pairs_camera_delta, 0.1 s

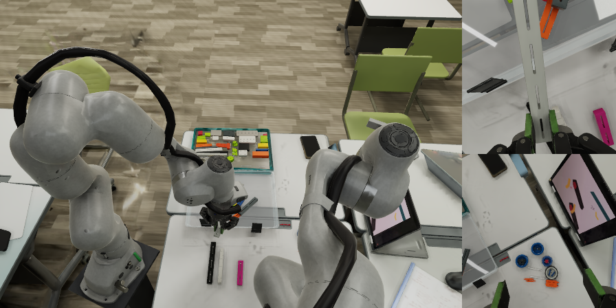R 355 65 908, 16 27 95, 92 30 -24, 87. L -42 261 1147, -3 69 73, 94 27 -21, 20. Camera 1109, 0 -68 -74

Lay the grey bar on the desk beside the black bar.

R: grip=+1 | L: position x=-29 y=+43 z=-40 rotation rx=+0.9 ry=-5.1 rz=-4.9 grip=-20
